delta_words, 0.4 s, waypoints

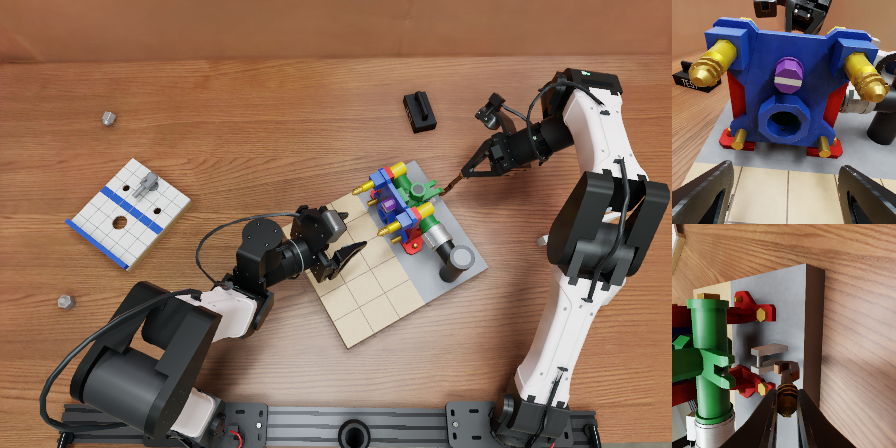R 242 782 401, -71 70 -8, 63 69 36, 14. L 25 772 281, 84 25 48, 51 -6 -86, 60. Camera 888, 0 93 36, 100 0 0

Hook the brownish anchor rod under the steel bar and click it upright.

R left 2 down 1 tipnear 1 tipleft 1 close 14 L right 28 down 9 away 19 tipaway 3 cw 2 tipleft 3 open 1
